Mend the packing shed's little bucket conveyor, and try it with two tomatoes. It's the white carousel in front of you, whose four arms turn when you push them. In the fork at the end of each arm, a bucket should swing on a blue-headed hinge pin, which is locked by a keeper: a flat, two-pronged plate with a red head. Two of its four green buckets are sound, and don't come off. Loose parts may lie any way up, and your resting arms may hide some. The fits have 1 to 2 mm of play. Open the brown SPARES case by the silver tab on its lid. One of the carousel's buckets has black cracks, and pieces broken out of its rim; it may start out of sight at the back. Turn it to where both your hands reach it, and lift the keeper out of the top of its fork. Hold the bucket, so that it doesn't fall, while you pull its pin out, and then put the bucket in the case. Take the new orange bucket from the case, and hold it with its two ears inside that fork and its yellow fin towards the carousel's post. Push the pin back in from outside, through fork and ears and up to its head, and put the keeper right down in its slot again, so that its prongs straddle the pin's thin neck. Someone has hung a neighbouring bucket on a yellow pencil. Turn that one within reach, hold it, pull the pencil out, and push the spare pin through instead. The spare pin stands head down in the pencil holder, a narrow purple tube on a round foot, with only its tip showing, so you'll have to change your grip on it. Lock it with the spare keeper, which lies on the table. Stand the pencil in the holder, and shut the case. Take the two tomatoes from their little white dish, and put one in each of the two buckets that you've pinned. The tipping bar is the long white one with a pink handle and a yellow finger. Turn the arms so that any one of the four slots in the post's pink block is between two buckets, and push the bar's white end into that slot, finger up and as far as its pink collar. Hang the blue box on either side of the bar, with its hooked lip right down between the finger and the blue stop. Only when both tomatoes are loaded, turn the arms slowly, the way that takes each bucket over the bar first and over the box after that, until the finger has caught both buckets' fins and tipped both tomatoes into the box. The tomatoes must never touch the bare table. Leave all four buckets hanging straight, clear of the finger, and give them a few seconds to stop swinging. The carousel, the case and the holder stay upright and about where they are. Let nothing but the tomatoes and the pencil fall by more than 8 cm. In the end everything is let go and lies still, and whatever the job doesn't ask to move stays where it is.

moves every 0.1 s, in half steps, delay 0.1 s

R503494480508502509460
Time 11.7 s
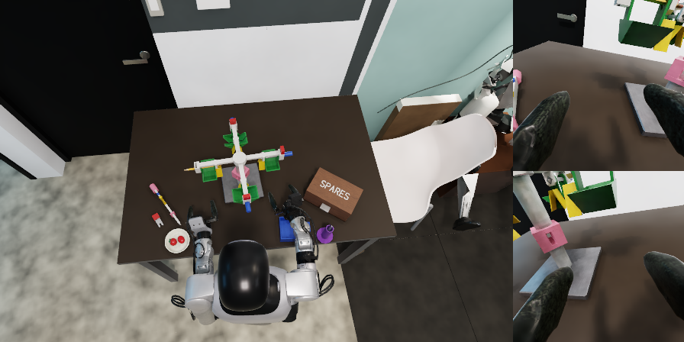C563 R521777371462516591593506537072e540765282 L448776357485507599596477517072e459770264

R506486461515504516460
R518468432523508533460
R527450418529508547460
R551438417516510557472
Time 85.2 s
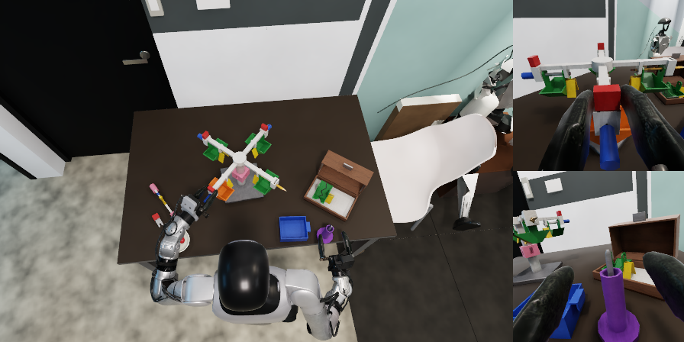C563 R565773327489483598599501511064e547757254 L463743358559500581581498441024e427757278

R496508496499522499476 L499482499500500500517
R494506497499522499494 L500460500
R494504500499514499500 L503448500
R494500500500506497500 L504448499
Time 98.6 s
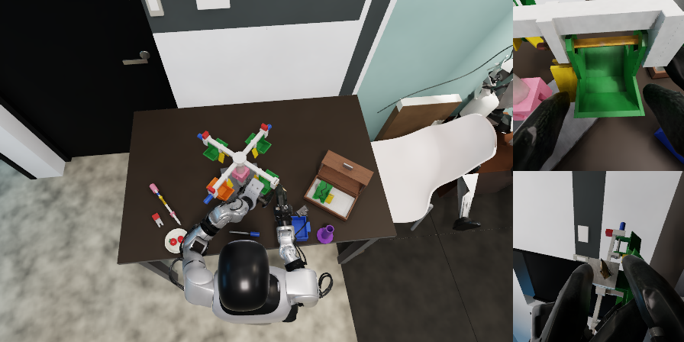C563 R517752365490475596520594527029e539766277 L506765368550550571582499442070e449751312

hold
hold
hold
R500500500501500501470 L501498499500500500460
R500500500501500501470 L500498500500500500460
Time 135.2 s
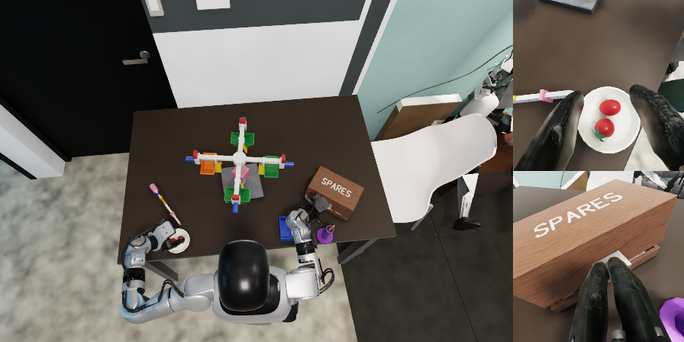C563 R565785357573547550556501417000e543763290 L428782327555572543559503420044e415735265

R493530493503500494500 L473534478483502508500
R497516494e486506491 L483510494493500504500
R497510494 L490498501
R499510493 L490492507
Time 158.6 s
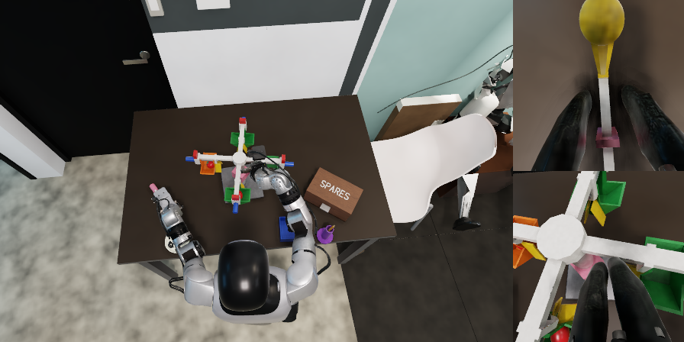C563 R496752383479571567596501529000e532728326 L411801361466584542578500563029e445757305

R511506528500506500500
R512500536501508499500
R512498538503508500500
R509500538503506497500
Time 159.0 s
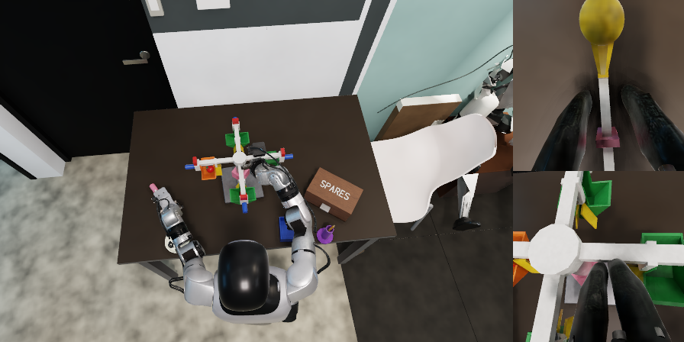C563 R496753387478572566596502529000e531725326 L411801361466584542578500563029e445757305

R505498537504506499500
R504494527
R505486517
R504468499
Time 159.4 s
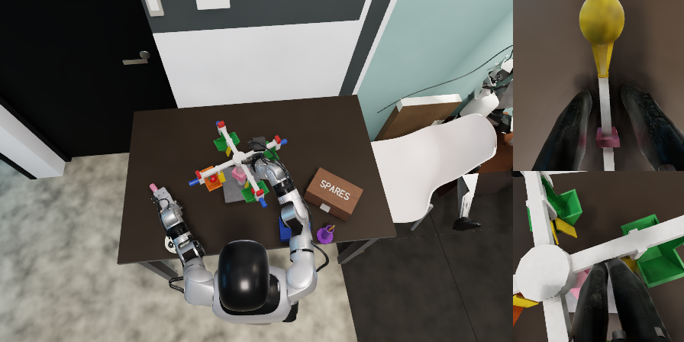C563 R497753392481573566596501527000e528720327 L411801361466584542578500563029e445757305

R503450489
R500440483
R498446480
R499470484
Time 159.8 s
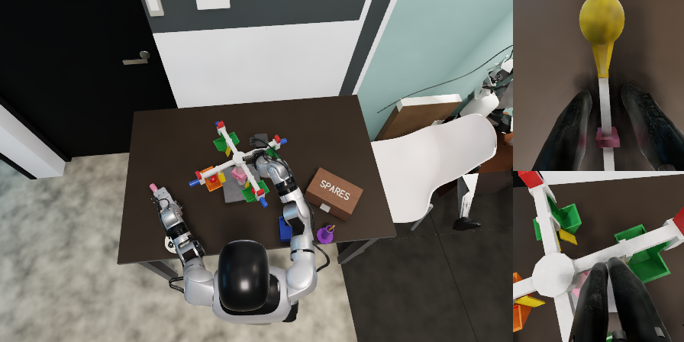C563 R499745391482571568597500525000e529718327 L411801361466584542578500563029e445757305

R497488491
R497498494
hold
R497500497
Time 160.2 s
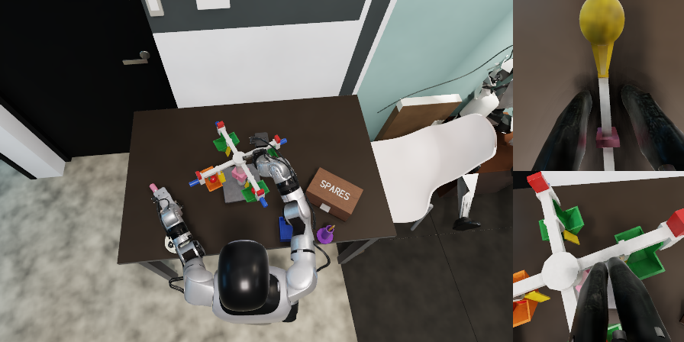C563 R499742390482571568597501525000e529716327 L411801361466584542578500563029e445757305

hold
hold
L500484500
L501466499
L501442499
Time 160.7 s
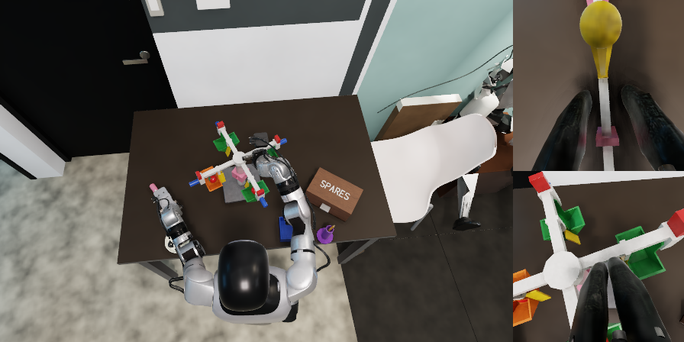C563 R498742389481571568597501526000e529716327 L411799361466584542578500562029e444757306

L501428499
L500436497
L503452494
L503480494
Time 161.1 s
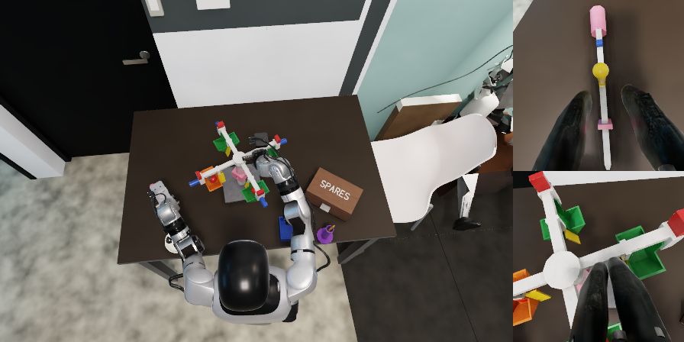C563 R498742389481571568597500526000e529716327 L411787362465583543578500562029e444754309

L501492496
hold
hold
hold
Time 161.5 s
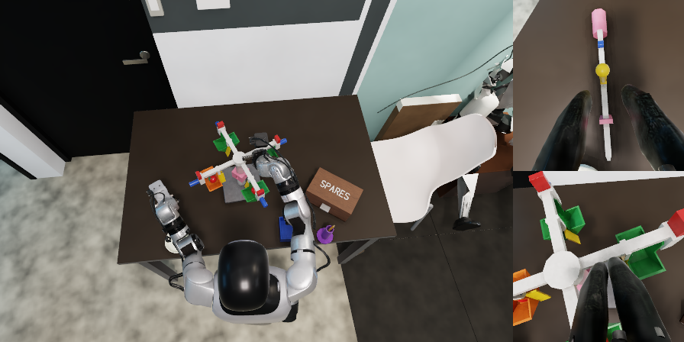C563 R498742389481571568597500526000e529716327 L411785361466584542578501562029e444753310

hold
L501524501
L499546501499498496500
L499566501
L503576500497498494500
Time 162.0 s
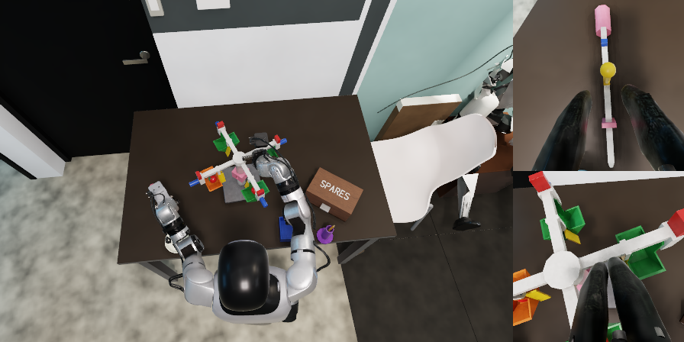C563 R498742389481571568597500526000e529716327 L410789361465584541577501564029e444754309

L503566500
L504554501
L506534500
L506520500
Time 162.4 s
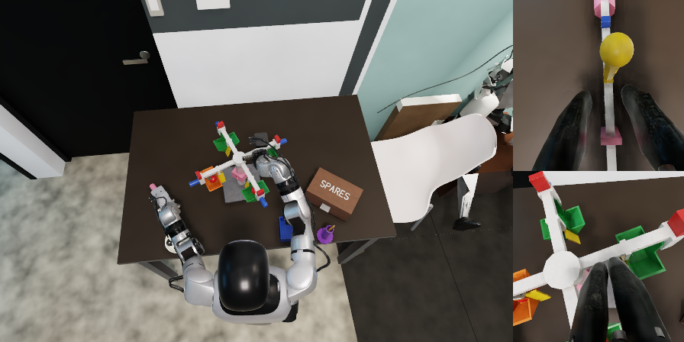C563 R498742389481571568597500526000e529716327 L410799361466585541576499565029e444756307

L506510500
L506510497
L506508497
L504506499
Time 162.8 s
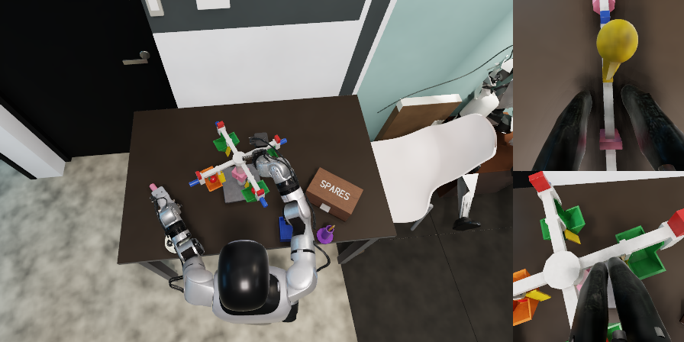C563 R498742389481571568597500526000e529716327 L410800361466585541576499565029e444756307

L504504499
hold
hold
hold
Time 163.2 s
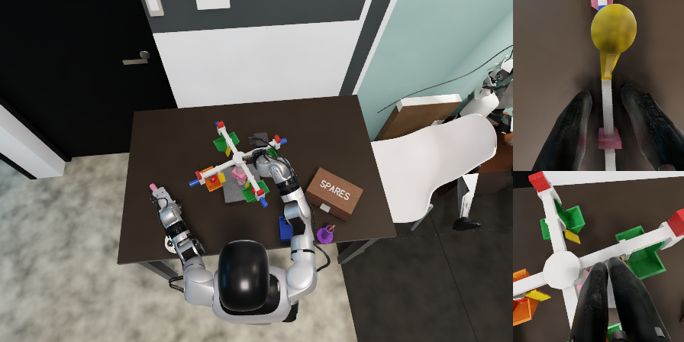C563 R498742389481571568597500526000e529716327 L411800361467585541577499564029e444756306

hold
R500500500500500500540 L500500500500500500472
R500500500500500500540 L500502500500500500472
R500500500500500500534 L500500500500500500485
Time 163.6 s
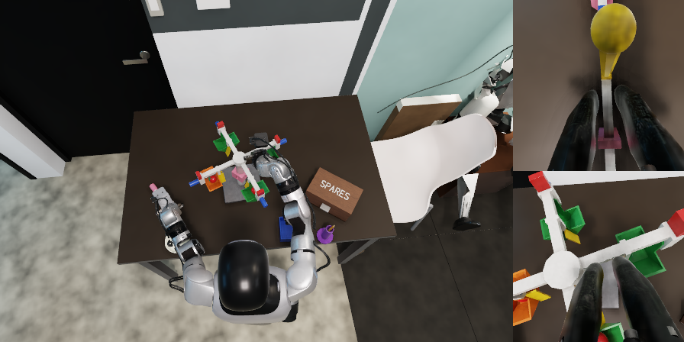C563 R498742389481571568597500526019e529716327 L411800361467585541577499564012e444756306

R500500500500500500515 L500500500500500500493
L500500500500500500493
L500500500500500500493
hold
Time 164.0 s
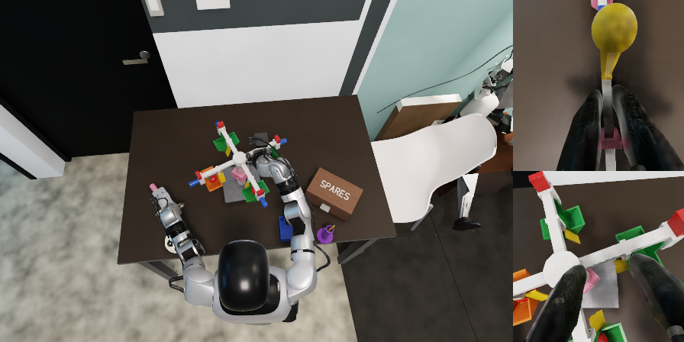C563 R498742389481571568597500526044e531717327 L411800361467585541577499564008e444756306

hold
R517506486499486504500 L500480500
R536510474497474506500 L500458500
R559522443501454510500 L503442500500510500493
R559532418505438514500 L501434501501516501493
R557542392520432509500 L504448499499538504493
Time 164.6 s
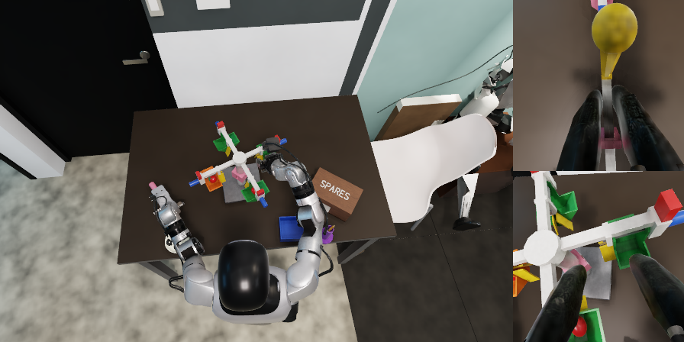C563 R509747384468571562592506540044e543722323 L410795360467585540578501562008e443755307

R537540380534430506500 L517464503499558504493
R509542374537426501500 L524476499498574507493
R491532378538424496500 L540482498500584503493
R471540384531428492500 L550480497504586499493
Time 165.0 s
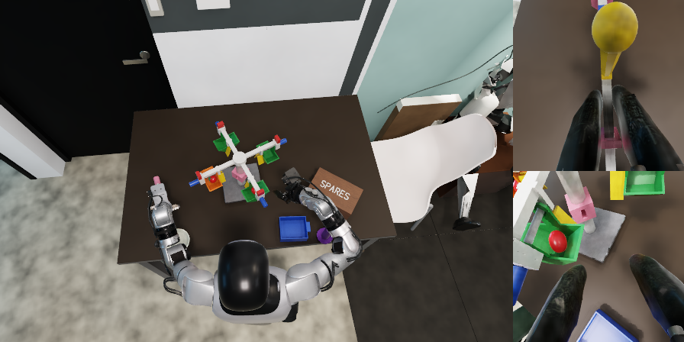C563 R520761362445566552570502572044e567731304 L410788359478585548594505534008e432752301

R464554385524436488500 L554478495507586496493
R444562401513444490500 L564480488504586490493
R436570414504452490500 L561478483502586490493
R423580438492454489500 L564478477499584490493
